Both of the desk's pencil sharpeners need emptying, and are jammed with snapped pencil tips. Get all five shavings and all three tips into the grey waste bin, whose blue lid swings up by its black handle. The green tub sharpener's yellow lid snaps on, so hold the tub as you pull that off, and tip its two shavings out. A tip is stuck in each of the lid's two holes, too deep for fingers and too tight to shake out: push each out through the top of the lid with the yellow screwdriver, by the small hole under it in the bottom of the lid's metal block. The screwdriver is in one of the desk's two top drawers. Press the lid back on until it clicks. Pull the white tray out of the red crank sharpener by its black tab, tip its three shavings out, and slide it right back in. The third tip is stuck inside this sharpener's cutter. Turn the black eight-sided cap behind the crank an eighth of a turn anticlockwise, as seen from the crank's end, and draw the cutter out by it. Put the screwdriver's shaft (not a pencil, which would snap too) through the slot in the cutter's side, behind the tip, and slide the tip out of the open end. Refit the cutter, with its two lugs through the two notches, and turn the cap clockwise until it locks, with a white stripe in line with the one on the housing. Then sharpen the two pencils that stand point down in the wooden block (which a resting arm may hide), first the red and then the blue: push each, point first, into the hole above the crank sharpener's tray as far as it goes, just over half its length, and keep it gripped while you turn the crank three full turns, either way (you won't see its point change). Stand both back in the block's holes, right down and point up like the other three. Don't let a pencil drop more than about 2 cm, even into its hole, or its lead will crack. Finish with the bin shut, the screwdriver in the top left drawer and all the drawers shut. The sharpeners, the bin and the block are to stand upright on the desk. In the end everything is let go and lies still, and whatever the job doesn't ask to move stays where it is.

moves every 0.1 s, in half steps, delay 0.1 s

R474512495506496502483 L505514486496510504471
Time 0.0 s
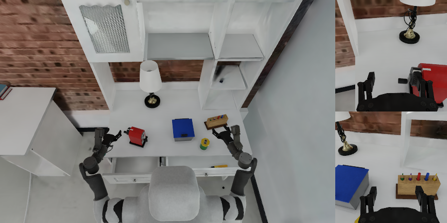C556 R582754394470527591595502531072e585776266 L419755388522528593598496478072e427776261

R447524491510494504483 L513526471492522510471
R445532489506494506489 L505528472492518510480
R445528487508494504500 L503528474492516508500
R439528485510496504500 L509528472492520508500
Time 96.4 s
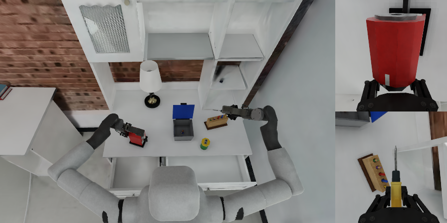C556 R593737412466574559511441580020e631708298 L438777396509595530471531409050e389705309

L502500500466500510490
L500500500465500512490
L500500500465500512490e583422568
L500500502480502509490
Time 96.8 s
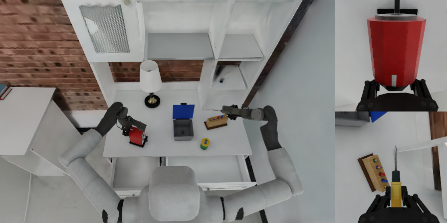C556 R593737412466574559511441580020e631708298 L438777396503600505470505405050e399700321

L492500504494502508490
L484500505
L476500507
L459500512
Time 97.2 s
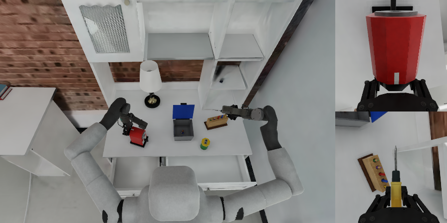C556 R593737412466574559511441580020e631708298 L437777396500600499469499405050e406693326

L445500517e502484496
L441500519e504482498
L441496517
L453496514
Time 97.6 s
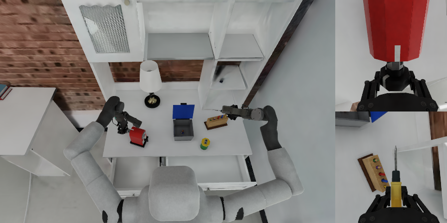C556 R593737412466574559511441580020e631708298 L428777399500600499469499405050e406692326

L474498509
L478500507e506486502
L478498505e508484502
L472494507
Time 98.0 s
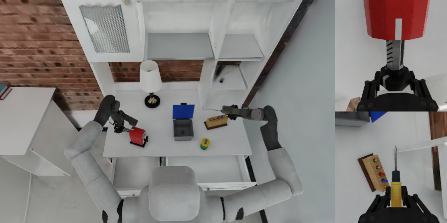C556 R593737412466574559511441580020e631708298 L422777401500600498469499405050e407692326

L480496507
L488496507
L488498505
L488498505
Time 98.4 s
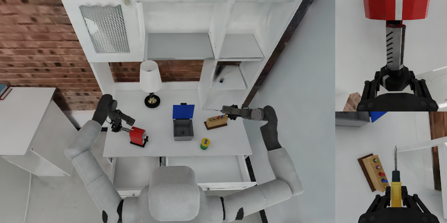C556 R593737412466574559511441580020e631708298 L418777402499600499469499405050e407691327

L488498505
L494498502
hold
hold
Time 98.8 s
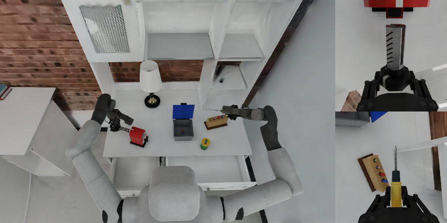C556 R593737412466574559511441580020e631708298 L416777403499600499469499405050e407691327

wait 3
R480510493492500508490 L514472505508504498490
R461522488485502515490 L528446509514510495490
R463524490485500513490 L527446511514510495490
R465524490487500513490 L529446511514510497490
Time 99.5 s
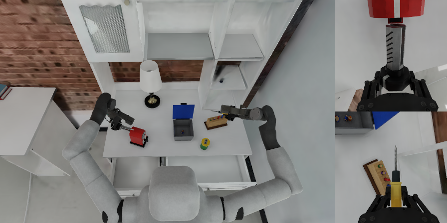C556 R589739410462575554515447583020e631709299 L419771404501600504465504406050e406689324

R461524488485502515490 L535440510516512497490
R457528486483502515490 L541430512518514495490
R474518491488500509490 L528456509512510495490
R476518491488500509490 L526458509512510495490
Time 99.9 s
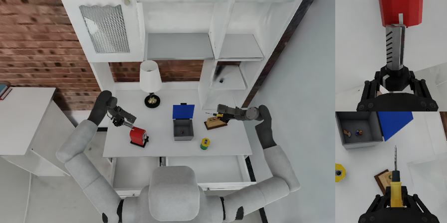C556 R582743408455576547521457588020e630710302 L426761406504599513458513410050e403683320

R465522490487502515490 L534450508516512495490e495470478
R455528486483500517490 L545436514522516495490e495464474
R455530486481502517490 L545438512522518497490
R453530484481502517490 L547442510524518497490
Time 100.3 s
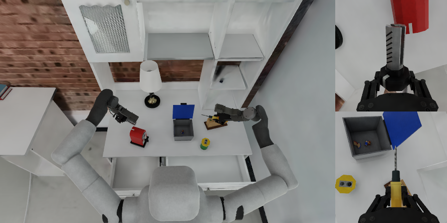C556 R574747406448575540525469592020e629711304 L433751408508597523450525417050e402679317

R459526486485502515490 L544450508522514497490
R455528486483502515490 L548452508522516497490
R447532485479500519490 L555450511526520497490
R459526488485500515490 L542462508520516497490
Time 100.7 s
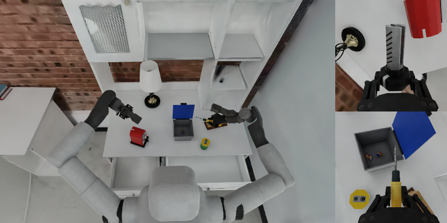C556 R565752403439573531529484594020e628713306 L442742410514592537441538428050e400676313

R461528488483502515490 L546468506522516497490
R451530484479502519490 L557466509528520497490
R465522490487500513490e493502512 L568468507532522496490
R492510498e498494504 L566474507532522498490
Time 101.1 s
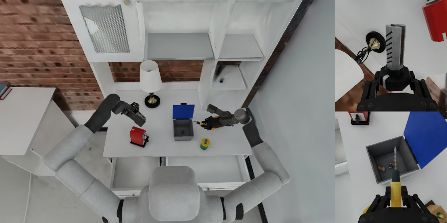C556 R556757400431569523531499595020e626716309 L453735412521584550434550444050e398676310

L566484503532524498490
L564488505532524498490e484524497
L562496503530522499490e484528501
L566504501530522497490
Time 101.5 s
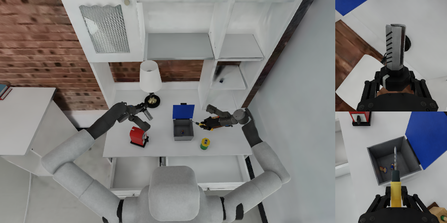C556 R555758400430568522531500595020e626715310 L466732414530570564426560469050e396678308

L566510499530522499490
L562514499530522501490
L560520497530522501490
L562522497528524501490
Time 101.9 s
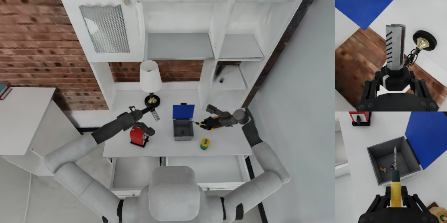C556 R556758400430568522531500595020e626715310 L478733415541554573423564496050e395682310

L564526495528524501490
L562526497530522501490e507534528
L562530495528522503490e510538532
L564528495528524501490
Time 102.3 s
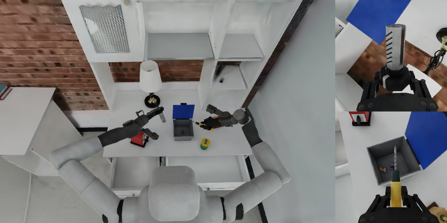C556 R556758400430568522531500595020e626715310 L491737415553538576424561523050e397686315

Re502488500 L564524497528524501490
Re502486500 L558526497528522501490
L558524497530524501490
L558522497528524501490
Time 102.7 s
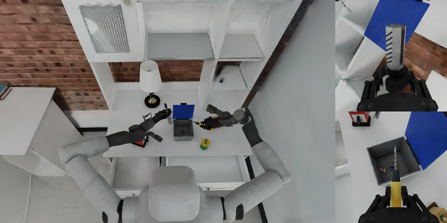C556 R556758400430568522531500595020e626714310 L503740414566522572430552548050e401692322

L556520497528522503490
L556514497530522503490
L534510498516514501490e517528519
L528506501514512499490e515526515
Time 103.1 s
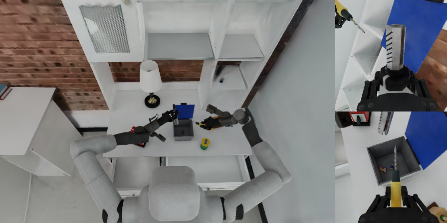C556 R556758400430568522531500595020e626713310 L515744413576510564438540568050e408697328

L532496500520514497490
L536498498518514499490
L522500499510508500490
L518496499510506500490
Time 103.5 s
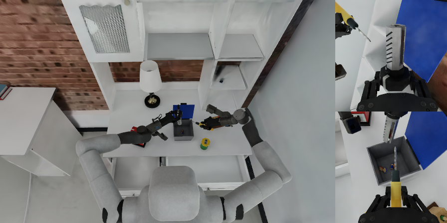C556 R556758400430568522531500595020e626713310 L520744413582503558444532577050e412701332

L518494499510508500490
L520494497510508500490
L516494499510506500490
L516494497508508498490
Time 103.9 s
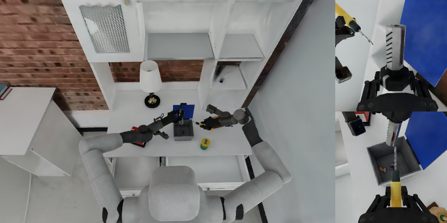C556 R556758400430568522531500595020e626713310 L524744413584500554448527581050e414702333

L516494497508508498490
L514492499508506500490
L510494500506504500490
L504494500
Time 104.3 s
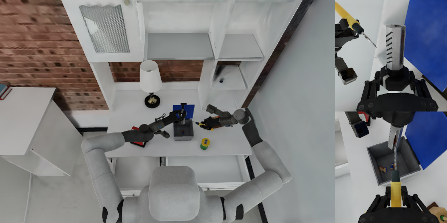C556 R556758400430568522531500595020e626713310 L526743413586498550452523584050e416704335

Re500490500 L502496498
Re500490500 L502494498
L502494498
L502494498
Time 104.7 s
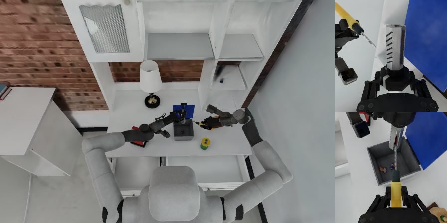C556 R556758400430568522531500595020e626712310 L526743413587497550452523585050e416704335

L502496498
L502496498
L502496498
L502496498
L502496498
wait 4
R494502502
R490504506
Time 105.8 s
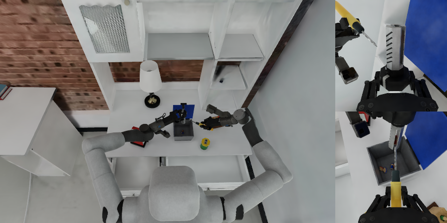C556 R556758400430568523531500595020e626712310 L527743413587497550452522585050e416704335

R486506507498498500490
R490506504
R490506502
R488506505498498498490
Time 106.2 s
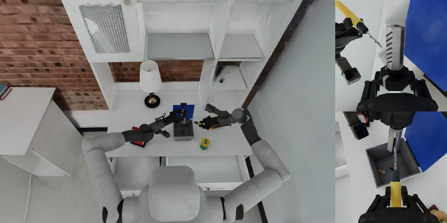C556 R554759401430568522530500595020e625712312 L527743413587497550452522585050e416704335

R486508507
R490506504
R492502502
R488500503
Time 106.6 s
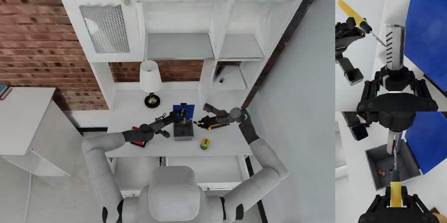C556 R552759403431569521530501595020e624713314 L527743413587497550452522585050e416704335

R484498503
R484496503
R484496503
R484496505
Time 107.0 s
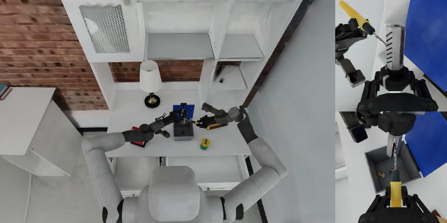C556 R550759403431569521530501595020e623713315 L527743413587497550452522585050e416704335

R482494505
R484494505
R484494505
R484496505
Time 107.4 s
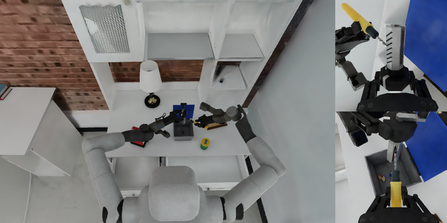C556 R547759404431569521530501595020e622713316 L527743413587497550452522585050e416704335

R484496505
R484496503
R490502500
R496508498
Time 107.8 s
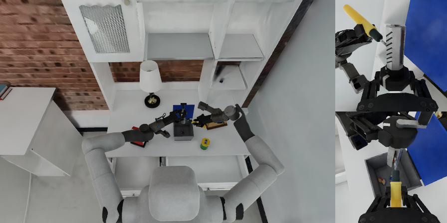C556 R544759405431569521530501595020e621713318 L527743413587497550452522585050e416704335

R500514498
R502514496
R502516496
R502518496
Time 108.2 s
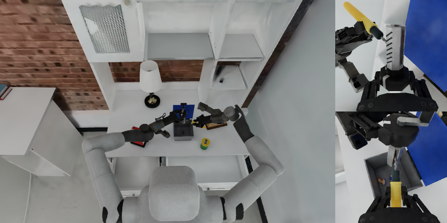C556 R544760405430569521530501596020e621713317 L527743413587497550452522585050e416704335

R502520496
R502520494
R502518496
R502518496
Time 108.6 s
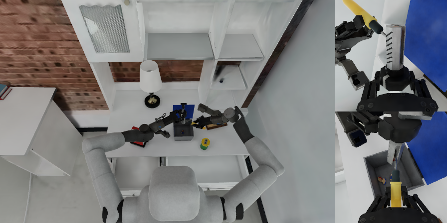C556 R545763404430569521530501595020e621714317 L527743413587497550452523585050e416704335

R502520494
R502518494
R502518496
R502518496
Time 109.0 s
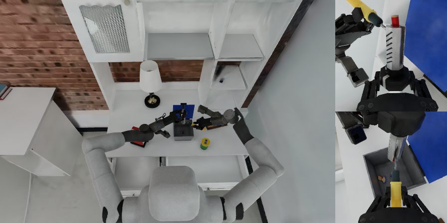C556 R545765404430569521530501595020e621715316 L527743413587497550452523585050e416704335

R502520494
R502518494
R502516496
R502516496
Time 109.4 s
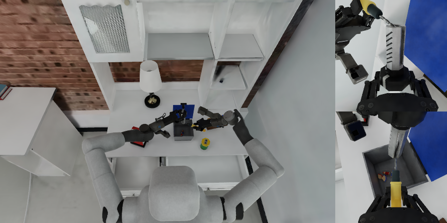C556 R545768403430569521530501595020e622716316 L527743413587497550452523585050e416704335

R502518494
R502518494
R500512496
R498506496
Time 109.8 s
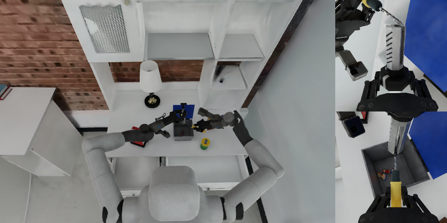C556 R546771403431569521530501595020e622717315 L527743413587497550452523585050e416704335

R498502498
R498504498
R498504498
R498502496
R498502498
R498502498
R498502498
R498504498
R498502498
R498502498
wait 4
R516500493
R531498488
R543496488
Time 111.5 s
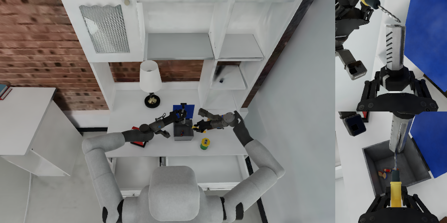C556 R547771402431569521530501596020e622716315 L527743413587497550452523585050e416704335

R541496486
R526498491 L472502503488490501490
R508498498 L444506505476480499490
L424506506470474499490
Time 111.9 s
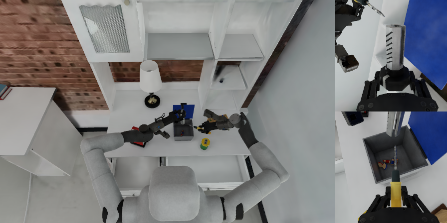C556 R554771400431569521530501595020e625716311 L524743413584499554449527581050e414702333

L424508504470476501490
L452502500482486501490
R477502481498498498490 L456500502484488501490
R454504462494500496490 L446506503478484501490
